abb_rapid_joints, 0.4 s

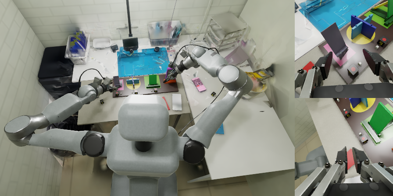R joints -114 -59 55 75 98 -22 -70, 505 -119 181, -17 60 -78, 87 -29 -41, 15. L joints 133 6 -87 -122 -89 27 -10, 502 238 112, 65 -34 -68, -48 -88 -1, 59. Camera -187 -14 1140, 50 1 -87, 4 -100 1
T_ROB_R: MoveAbsJ [-114.1,-59.4,55.3,74.5,97.7,-21.7,-69.9], vmax, fine, tool0;
T_ROB_R: g_MoveTo 15.2;
T_ROB_L: MoveAbsJ [133.0,5.7,-87.2,-122.2,-89.2,26.7,-9.7], vmax, fine, tool0;
T_ROB_L: g_MoveTo 59.5;

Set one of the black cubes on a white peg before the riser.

T_ROB_R: g_MoveTo 16.3;
T_ROB_L: MoveAbsJ [133.2,7.6,-85.2,-104.3,-65.4,18.6,32.3], vmax, fine, tool0;
T_ROB_L: g_MoveTo 59.7;
